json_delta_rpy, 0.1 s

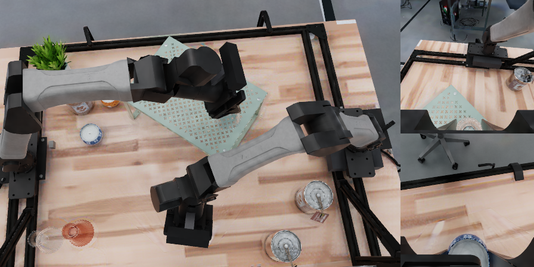R -185 7 54, -54 14 -83, 17 98 6, 60. L 64 -116 239, 9 -82 -56, -99 -13 3, 38. Camera -267 -17 993, 32 -2 -95, -5 -100 0

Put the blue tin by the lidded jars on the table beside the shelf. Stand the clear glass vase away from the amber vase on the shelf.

{"right": {"position": {"x": -0.5, "y": 2.2, "z": -5.0}, "grip": 0.73}, "left": {"position": {"x": 0.0, "y": 0.5, "z": -0.1}, "rotation": {"roll": 0.1, "pitch": 0.0, "yaw": 0.2}, "grip": 0.43}}
